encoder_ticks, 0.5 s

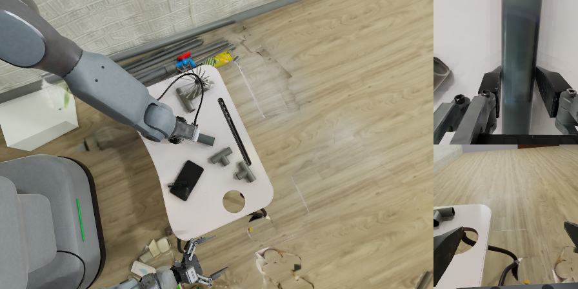R joints -78 79 30 116 11 -24 -4, 535 -203 116, 95 15 -27, 15 -99 -1, 101. L joints -52 -67 126 -94 -135 32 -16, 500 215 24, 15 7 -99, -49 -86 -13, 33. Camera 568 -12 1019, 4 16 -99, 97 -24 0
1157,2941,2384,3362,2178,1780,2004,101,1452,1286,3476,973,508,2407,1861,33

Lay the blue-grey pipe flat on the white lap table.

1157,2941,2384,3362,2178,1780,2004,101,1451,1278,3485,975,505,2401,1867,0
